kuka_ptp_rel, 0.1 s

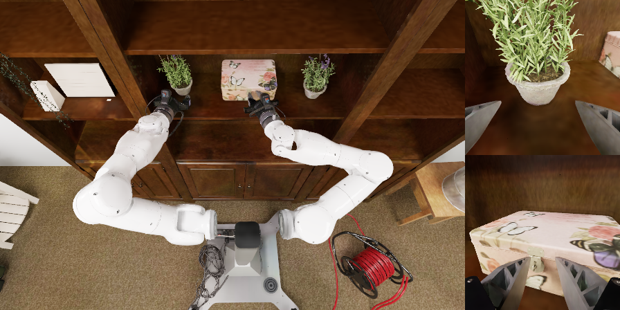R joints 18 -35 -2 -128 114 8 -58, 550 -43 471, 94 29 -17, 30 -96 -1, 32. L joints 87 55 -81 -118 -141 -3 2, 563 294 456, 92 -13 -37, -14 -99 0, 85. Camera -187 41 1264, 49 1 -87, 0 -100 -1

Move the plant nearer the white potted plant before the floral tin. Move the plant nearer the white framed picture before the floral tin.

R: PTP_REL {A1 0.04, A2 2.33, A3 -0.03, A4 -0.51, A5 0.12, A6 1.04, A7 1.70}
R: GRIP(72.5)
L: GRIP(86.2)
